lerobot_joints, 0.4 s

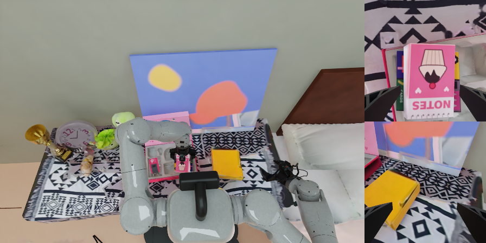R joints 4 51 -30 -122 49 7 34, 257 -408 220, 76 32 -57, 39 -92 1, 89. L joints 158 82 -128 -93 -9 -27 -41, 355 48 128, -14 1 -99, 7 100 0, 89. Camera -132 46 1303, 54 0 -84, -4 -100 -2
{"right_j1.pos": 4.2, "right_j2.pos": 51.3, "right_j3.pos": -30.3, "right_j4.pos": -121.8, "right_j5.pos": 49.5, "right_j6.pos": 6.7, "right_j7.pos": 34.0, "right_grip.pos": 100, "left_j1.pos": 158.3, "left_j2.pos": 82.5, "left_j3.pos": -127.5, "left_j4.pos": -92.7, "left_j5.pos": -9.2, "left_j6.pos": -27.0, "left_j7.pos": -40.7, "left_grip.pos": 99}

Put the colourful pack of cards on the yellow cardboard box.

{"right_j1.pos": 4.0, "right_j2.pos": 49.5, "right_j3.pos": -30.6, "right_j4.pos": -122.8, "right_j5.pos": 48.6, "right_j6.pos": 7.7, "right_j7.pos": 33.9, "right_grip.pos": 53, "left_j1.pos": 158.4, "left_j2.pos": 81.7, "left_j3.pos": -127.3, "left_j4.pos": -92.4, "left_j5.pos": -12.0, "left_j6.pos": -26.5, "left_j7.pos": -41.7, "left_grip.pos": 53}
